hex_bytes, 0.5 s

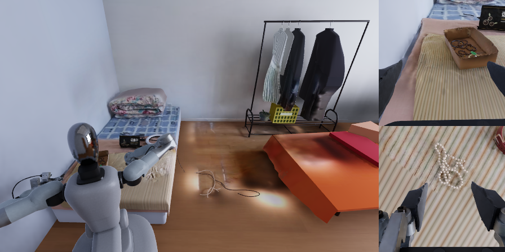R -518 1219 1272, -18 93 33, 87 0 48, 49. L -1009 1028 1075, -9 28 96, 100 2 9, 92. Camera 1275, 0 49 87, 100 0 0

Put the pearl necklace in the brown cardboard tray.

7AB8317FB7EF803823741800800800800800800002
